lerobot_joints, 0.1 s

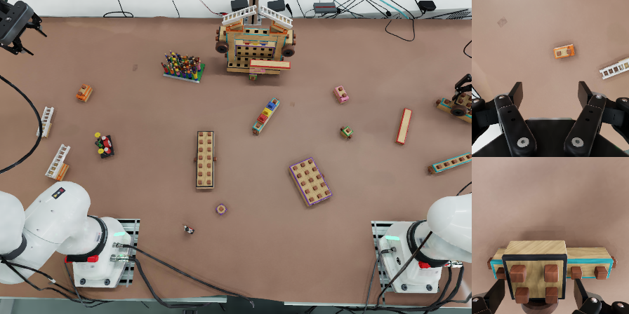R joints -25 41 -6 -89 5 110 -2, 515 -820 59, -30 19 -94, -53 -85 0, 83. L joints 57 7 -37 -110 -4 122 142, 582 707 308, 14 -8 -99, -85 50 -16, 70. Camera -49 58 1044, 33 1 -95, 1 -100 -1
{"right_j1.pos": -25.3, "right_j2.pos": 41.1, "right_j3.pos": -6.0, "right_j4.pos": -89.3, "right_j5.pos": 5.4, "right_j6.pos": 109.7, "right_j7.pos": -1.6, "right_grip.pos": 94, "left_j1.pos": 56.9, "left_j2.pos": 7.1, "left_j3.pos": -37.4, "left_j4.pos": -110.1, "left_j5.pos": -3.7, "left_j6.pos": 121.6, "left_j7.pos": 141.8, "left_grip.pos": 79}

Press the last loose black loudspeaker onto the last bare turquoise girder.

{"right_j1.pos": -25.4, "right_j2.pos": 40.7, "right_j3.pos": -5.8, "right_j4.pos": -89.9, "right_j5.pos": 5.6, "right_j6.pos": 110.0, "right_j7.pos": -1.8, "right_grip.pos": 93, "left_j1.pos": 56.9, "left_j2.pos": 7.1, "left_j3.pos": -37.4, "left_j4.pos": -110.1, "left_j5.pos": -3.7, "left_j6.pos": 121.6, "left_j7.pos": 141.8, "left_grip.pos": 79}
